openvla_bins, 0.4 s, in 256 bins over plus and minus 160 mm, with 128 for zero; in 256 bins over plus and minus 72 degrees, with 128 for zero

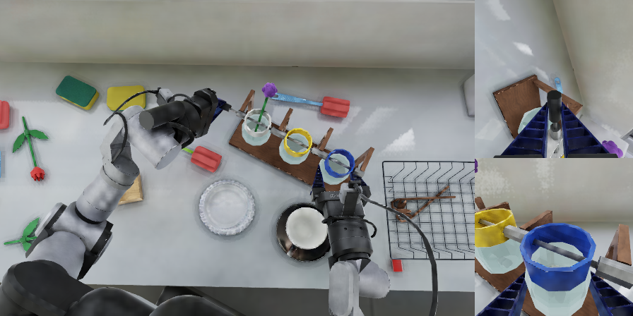R 249 25 918, -4 -86 50, 100 -4 1, 76. L -41 -135 915, 44 -36 83, 33 -79 -52, 18. Camera 1002, 0 -27 -96

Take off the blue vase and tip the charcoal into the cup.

127 129 129 128 128 128 87 93 110 133 128 128 128 0
